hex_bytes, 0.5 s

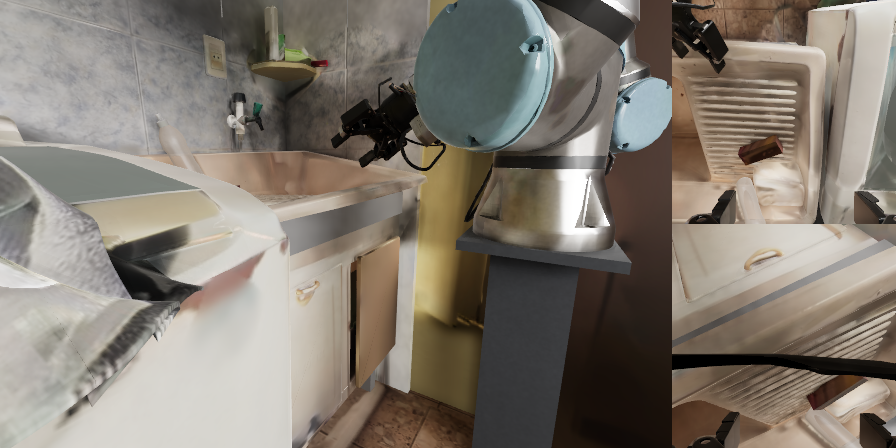R 22 -3 682, -74 58 35, -64 -42 -65, 87. L -92 -304 556, -38 89 24, -53 0 -85, 88. Camera 660, 0 20 98, 100 0 0

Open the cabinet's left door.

87C7F47787B17F385200F800800800800800800000
